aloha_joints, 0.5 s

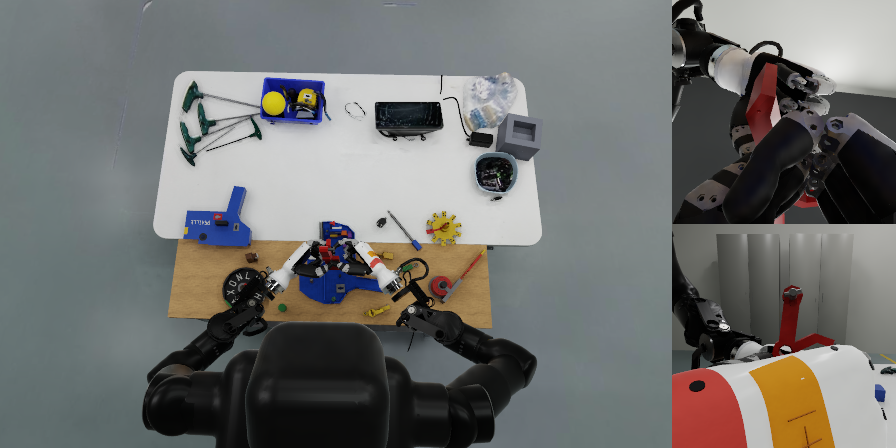R joints 21 -27 20 91 -56 -25 21, 328 -6 209, -4 98 17, 100 4 1, 20, tips -40 130 183, -44 173 202, -46 125 145, -65 132 133, -87 137 128. L joints -5 7 -43 -73 69 1 -24, 333 -12 186, 5 -94 35, 99 0 -13, 19, tips 36 109 196, 39 165 208, 41 119 149, 61 124 139, 84 127 136. Camera 79 -25 1306, 29 1 -96, 4 -100 0
[-0.092, 0.114, -0.755, -1.271, 1.200, 0.013, -0.417, 0.19, 0.036, 0.109, 0.196, 0.039, 0.165, 0.208, 0.041, 0.119, 0.149, 0.061, 0.124, 0.139, 0.084, 0.127, 0.136, 0.361, -0.463, 0.343, 1.586, -0.984, -0.438, 0.372, 0.20, -0.040, 0.130, 0.183, -0.044, 0.173, 0.202, -0.046, 0.125, 0.145, -0.065, 0.132, 0.133, -0.087, 0.137, 0.128]

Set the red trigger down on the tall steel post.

[-0.086, 0.151, -0.768, -1.243, 1.188, -0.026, -0.465, 0.27, 0.036, 0.109, 0.196, 0.039, 0.165, 0.208, 0.041, 0.119, 0.149, 0.061, 0.124, 0.139, 0.084, 0.127, 0.136, 0.361, -0.462, 0.343, 1.581, -0.984, -0.438, 0.375, 0.00, -0.040, 0.130, 0.183, -0.044, 0.173, 0.202, -0.046, 0.125, 0.145, -0.065, 0.132, 0.133, -0.087, 0.137, 0.128]
